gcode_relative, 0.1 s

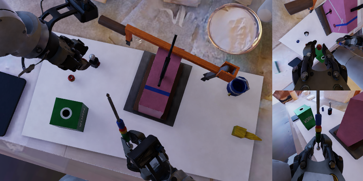R 249 61 72, 38 87 -31, 87 -45 -19, 16. L 369 210 179, 16 -41 -90, -44 -84 31, 17. Camera 222 25 864, 18 7 -98, 36 -93 0

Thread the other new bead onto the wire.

T1 G91 G1 X0.0 Y0.0 Z0.0 A0.0 B0.0 C0.0 S0.0
T2 G91 G1 X-11.0 Y-17.6 Z15.8 A-2.7 B1.8 C-4.2 S0.0
